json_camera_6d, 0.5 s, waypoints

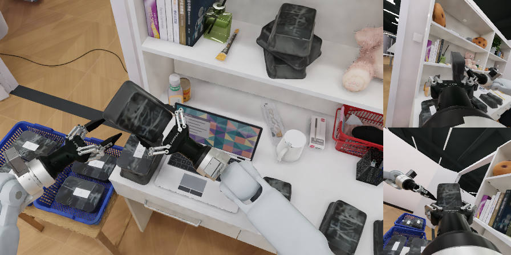R -122 -27 784, -81 -56 16, 57 -82 1, 100. L -210 -3 791, 76 -54 36, 64 49 -60, 82. Camera 1003, 0 -57 -82
{"right": {"position": [-0.122, -0.027, 0.784], "rotation": [-0.125, -0.097, -0.987, 0.567, -0.823, 0.009], "gripper": 0.100}, "left": {"position": [-0.210, -0.003, 0.791], "rotation": [-0.147, -0.683, -0.715, 0.636, 0.489, -0.598], "gripper": 0.082}}

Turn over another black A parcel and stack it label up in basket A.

{"right": {"position": [-0.122, -0.027, 0.784], "rotation": [-0.123, -0.095, -0.988, 0.568, -0.823, 0.009], "gripper": 0.059}, "left": {"position": [-0.160, -0.006, 0.776], "rotation": [-0.180, -0.747, -0.640, 0.619, 0.419, -0.664], "gripper": 0.083}}
